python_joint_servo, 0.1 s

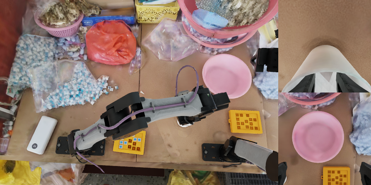R joints -13 75 91 -79 -6 -11, 276 -342 300, 46 0 -89, 1 -100 0, 90. L joints -73 132 111 -68 1 -90, 133 -129 52, -1 -1 -100, 30 -95 0, 24. Camera -30 53 842, 32 2 -95, 5 -100 0
right.servo_j([-0.221, 1.312, 1.589, -1.383, -0.105, -0.199])
right.gripper.move(0.090)
left.servo_j([-1.270, 2.309, 1.929, -1.186, 0.009, -1.572])
left.gripper.move(0.024)

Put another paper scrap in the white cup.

left.servo_j([-1.280, 2.333, 1.910, -1.166, 0.002, -1.575])
left.gripper.move(0.035)
